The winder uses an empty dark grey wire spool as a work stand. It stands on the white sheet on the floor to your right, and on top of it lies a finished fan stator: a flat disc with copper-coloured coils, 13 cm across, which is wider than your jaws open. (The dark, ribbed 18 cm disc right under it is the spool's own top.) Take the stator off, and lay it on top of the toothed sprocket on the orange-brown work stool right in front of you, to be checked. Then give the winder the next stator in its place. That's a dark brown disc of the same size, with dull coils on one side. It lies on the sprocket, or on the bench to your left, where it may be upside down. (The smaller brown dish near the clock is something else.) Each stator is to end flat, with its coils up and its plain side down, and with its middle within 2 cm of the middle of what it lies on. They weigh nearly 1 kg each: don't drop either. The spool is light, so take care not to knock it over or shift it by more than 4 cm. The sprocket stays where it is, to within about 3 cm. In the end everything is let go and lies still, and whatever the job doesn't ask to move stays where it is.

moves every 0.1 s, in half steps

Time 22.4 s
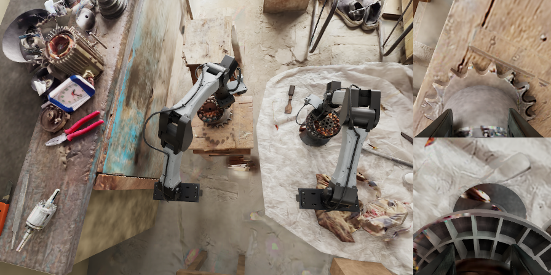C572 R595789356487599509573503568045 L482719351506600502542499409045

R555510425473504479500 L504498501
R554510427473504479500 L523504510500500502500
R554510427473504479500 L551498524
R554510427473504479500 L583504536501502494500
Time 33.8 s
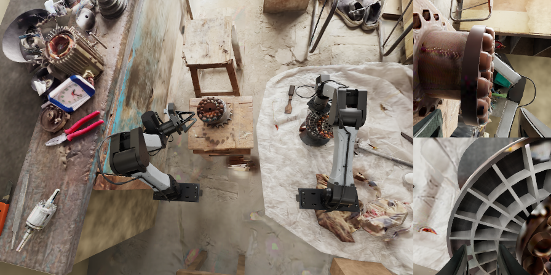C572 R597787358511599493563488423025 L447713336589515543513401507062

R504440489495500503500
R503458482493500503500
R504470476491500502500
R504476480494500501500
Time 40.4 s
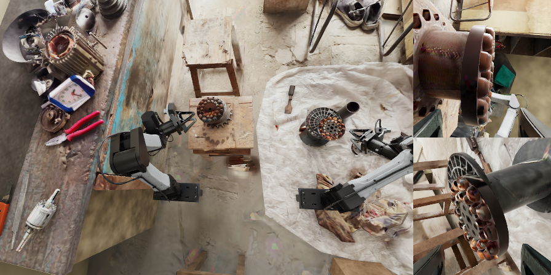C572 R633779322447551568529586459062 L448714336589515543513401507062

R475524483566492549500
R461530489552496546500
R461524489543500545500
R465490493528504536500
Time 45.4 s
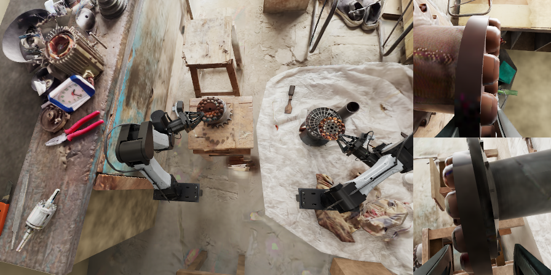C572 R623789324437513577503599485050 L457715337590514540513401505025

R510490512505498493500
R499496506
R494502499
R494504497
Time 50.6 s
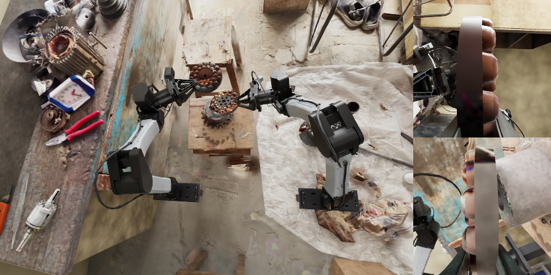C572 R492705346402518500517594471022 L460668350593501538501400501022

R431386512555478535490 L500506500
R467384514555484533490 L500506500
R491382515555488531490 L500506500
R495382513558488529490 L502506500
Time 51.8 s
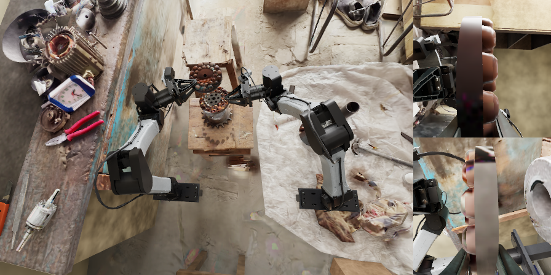C572 R485696346401508492509599486022 L460668350593501538500400502022

R499456504523504510490 L500504502
R499466508517504507490 L500504502
R499478508511506506490 L500504502
R499496508504506501490
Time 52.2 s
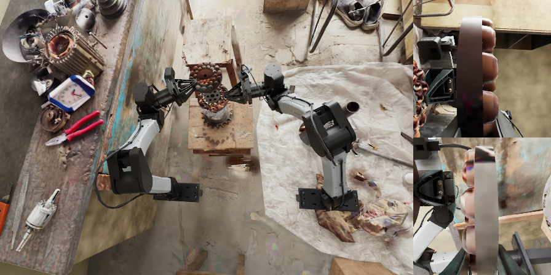C572 R485690346400504492504600497022 L460669350593501538500400502022

R499506508
R499512506494506497490
R499512506494504497490
R499512506494504497490
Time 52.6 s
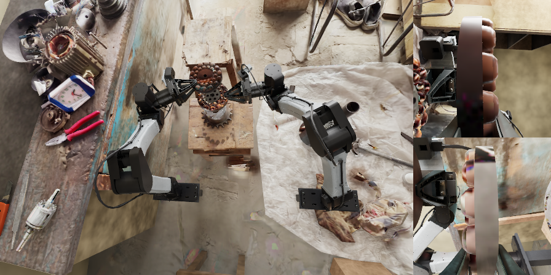C572 R485690347400504492504600497022 L460669351593501538500400502022

R499512504494504497490
R500512502494502497490
R500510500494502499490
R500510500
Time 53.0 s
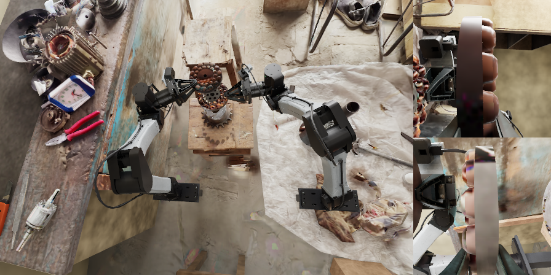C572 R485690347400504494505600496022 L460669350593501538500400502022

R500508498
R500508498
R500508498
R497532493
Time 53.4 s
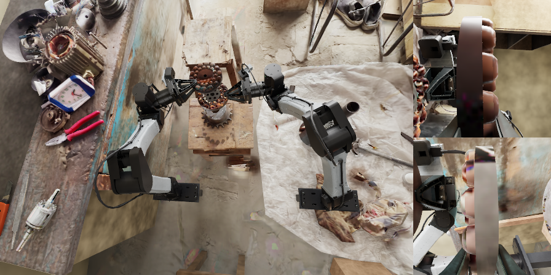C572 R485691347400504494505600495022 L460669350593501538500400503022

R496556489
R494580487
R494600489
R492606490
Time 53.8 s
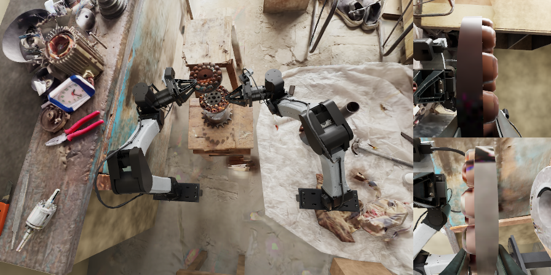C572 R486698346400504495504600496022 L460669350593501538500400503022

R490600490
R489580492
R491560494
R493550495
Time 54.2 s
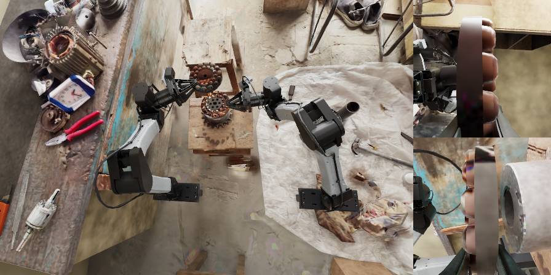C572 R485708345400505495505600493022 L460669350593501538500400503022

R495550495
R497558493496498497490
R498566491491500494490
R498574489483500491540
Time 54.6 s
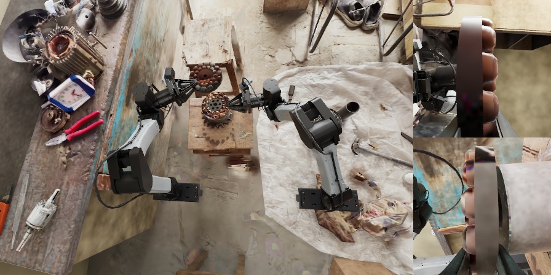C572 R485710345400504495505600494026 L460669350593501538500400503022

R499582486480500488540
R501588484476500487534
R501606482465502481505
R521610484461502481500
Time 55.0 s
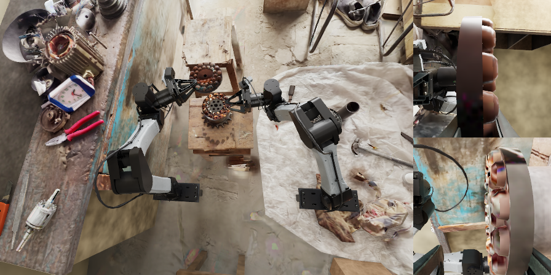C572 R485708345400502495502600500063 L460669351593501538500400503022

R539608487461502481500
R555598488463502481500
R565590490466502484500
R558552493468502486500
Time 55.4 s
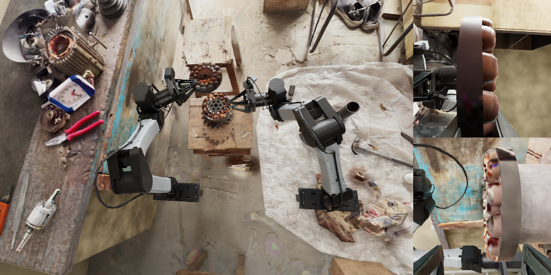C572 R491708346400502495502600501064 L460669351593501538500400503022

R545520490468500486500
R526482493468500488500
R514462501466500488500
R505460519459502488500
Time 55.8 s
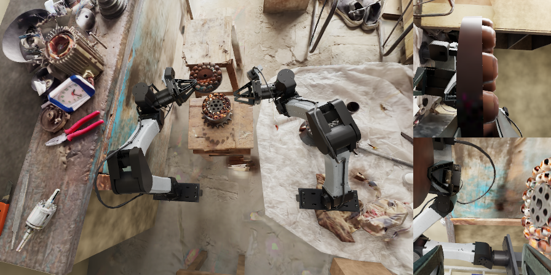C572 R494688346400498494497599512064 L460669351593501538500400503022

R499462540453504489500
R496468554449508491500
R493474558447508490500
R494490556447510490500
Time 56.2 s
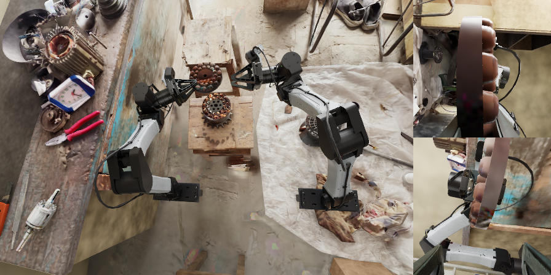C572 R493665351401493493492598518064 L460669351593501538500400503022

R494502554447510488500
R496542546446510486500
R496574544444510484500
R496598542442510483500
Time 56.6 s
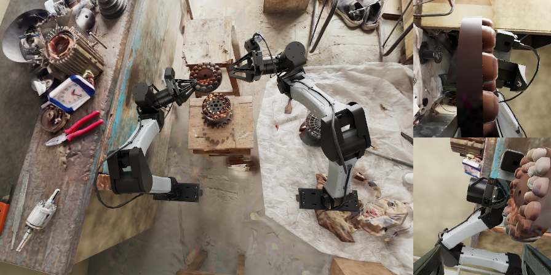C572 R493655352401491493490598519064 L460669351593501538500400503022

R496606542444510484500
R496604542446510484500
R496604542448510484500
R495604540450508483500
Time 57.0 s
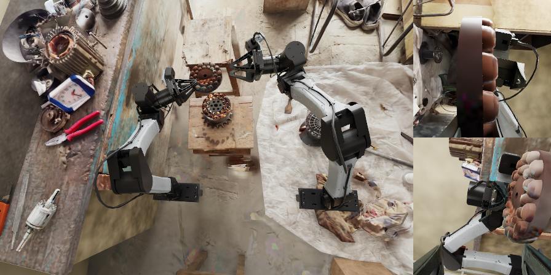C572 R493656354400491496491599514064 L460669351593501538500400503022

R494600533454506483500
R494588523460502486500
R496560511470500488500
R500534502481500492500
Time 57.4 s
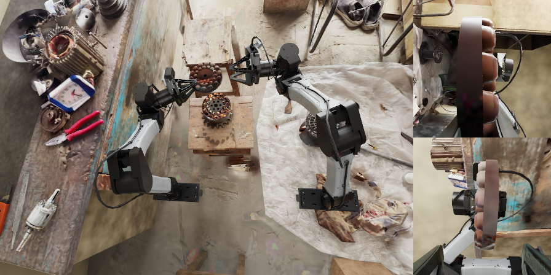C572 R492667357400496499496600499064 L460669351593501538500400503022

R500514498489498496500
R501506496494498497500
R501500496
R501498496
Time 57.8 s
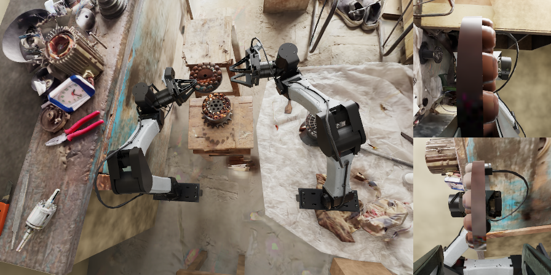C572 R492669358400498499498600494064 L460669351593501538500400503022

R501494496
R501492496
R501492496
R501492496
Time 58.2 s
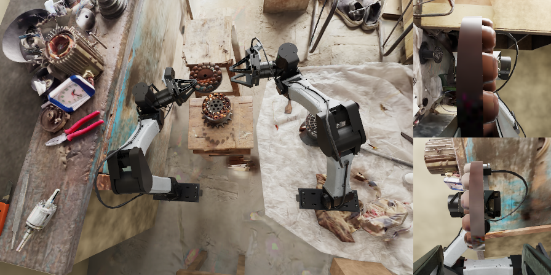C572 R492669358400498499498600494064 L460669351593501538500400503022

R500492498
R500492498
R500492498
R484490497
R466488496
R452486495
R442484497
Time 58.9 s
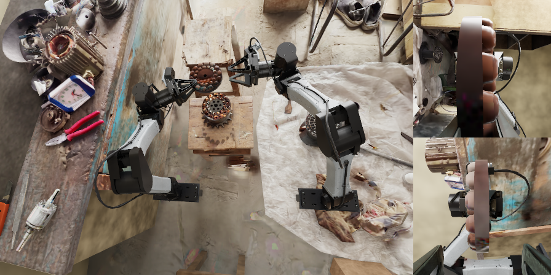C572 R490667357400497498498600496064 L460669351593501538500400503022

R435490498
R435500502500502500500
R454514508
R470522511494504497500
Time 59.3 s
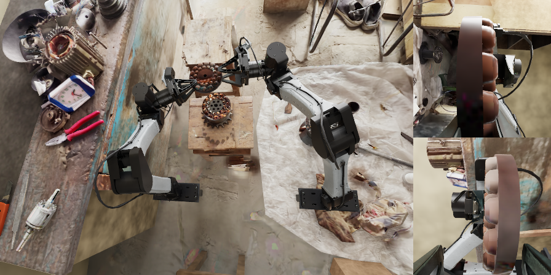C572 R483664355400497497497600499064 L460669351593501538500400503022

R483522513494504497460
R486518512494504497460
R486516510496504499460
R486504508500502500476 L500506498
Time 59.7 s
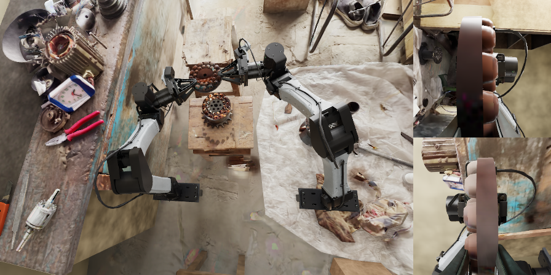C572 R482666356400498498498600496022 L460668351592501538500400501022

R489502506500502500479 L500506498
R489502506500502500479 L500506498
R491502504500504500479 L500506498
R493502503 L503506496
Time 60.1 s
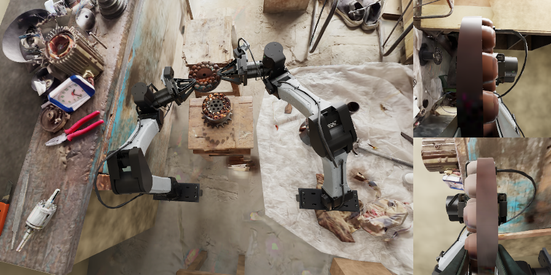C572 R482666356400498497498600496022 L459668351592501539501400501022

R493502503 L503506496
R493502503 L503504496
R495502503 L503506496
R495502503 L503504496
R495502503 L503504496
R495502503 L503504496
R495502503 L503504496
R497502504 L505504497
L505504497
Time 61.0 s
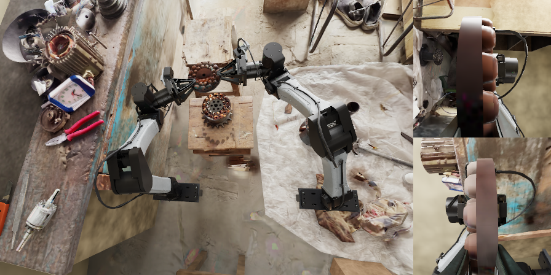C572 R481667357400498498498600496022 L459668351592501539501400502022

L505502497
L505500497
L505500497
L505500495
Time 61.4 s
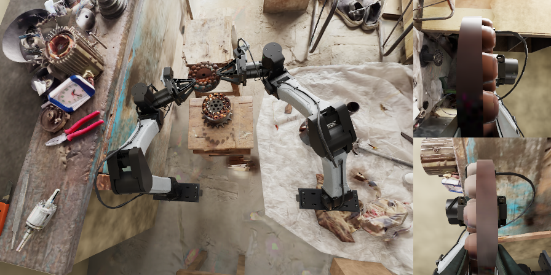C572 R481667357400498499499600495022 L459669351592501540501400502022

L505500495
L505500495
L505500495
R501482496508498503490 L505510495494502499490
R503466494513500506490 L505518495490502500490
R503448492519500510490 L505530495484502499540
R506428491526500513490 L505542495478502498540
R512418488530498514490 L493550493472498499540
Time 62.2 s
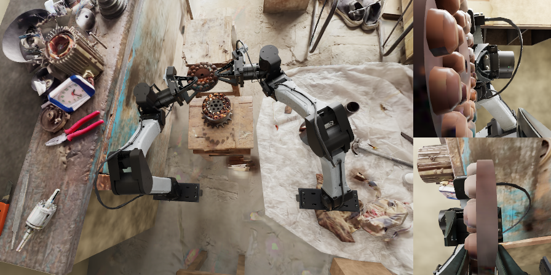C572 R478670358400500504500600493022 L462667349593500536501400499062

R535392478539492517490 L465568504464486497525
R564386475541488518490 L445568500464476497519
R586386473542486516490 L429568497464470497508
R610386467544486514490 L417558497467460500500
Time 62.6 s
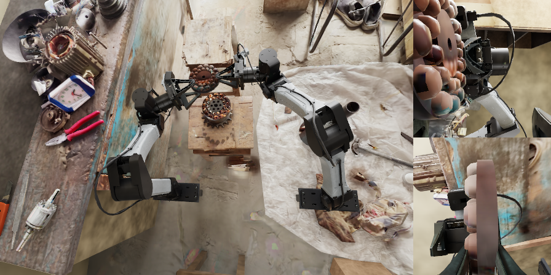C572 R480676359400503507502599487022 L459669345592501539500400502084

R629376465548486513490 L417550497471456501500
R657382456550490507490 L420540491475450505500
R669378446552490504490 L427552487470446509500
R675378433553488500490 L429564487466442508500
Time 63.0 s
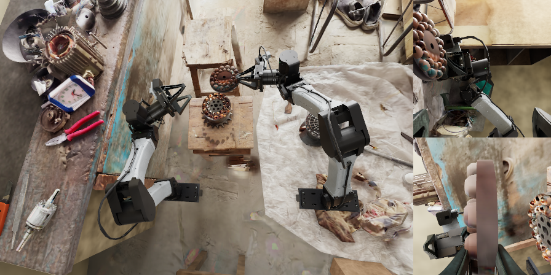C572 R501685362402511518508598482022 L452663339584500555503400496084

R673384424551484497490 L429572489462440509500
R667398421547482499490 L431576497460444507500
R664416418538480501490 L434576504460450505500
R658434417531482506490 L442578516463460503500
